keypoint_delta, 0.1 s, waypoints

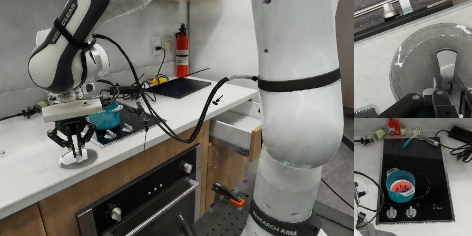R -297 370 611, 1 100 -1, -89 1 -46, 12. Camera 587, 0 39 92, 100 0 0

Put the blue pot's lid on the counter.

R492501504487499496508499508
